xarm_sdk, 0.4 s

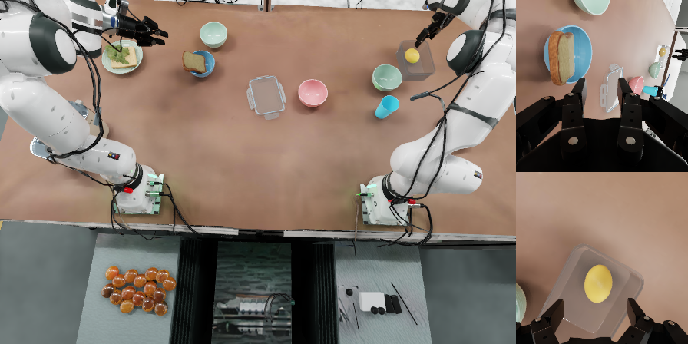R 696 -726 120, -1 0 -100, 56 -83 0, 83. L 557 430 231, 22 -78 -59, 16 -56 81, 39. Camera -260 12 1116, 28 0 -96, 4 -100 1
right.set_servo_cartesian([696.3, -725.9, 120.4, -179.8, 0.4, 34.4])
right.set_gripper_position(799)
left.set_servo_cartesian([557.0, 430.3, 231.3, 125.8, 0.0, 15.4])
left.set_gripper_position(371)

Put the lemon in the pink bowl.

right.set_servo_cartesian([695.7, -725.6, 115.2, -179.8, 0.3, 34.5])
right.set_gripper_position(685)
left.set_servo_cartesian([556.7, 430.0, 231.1, 125.9, 0.1, 15.4])
left.set_gripper_position(367)
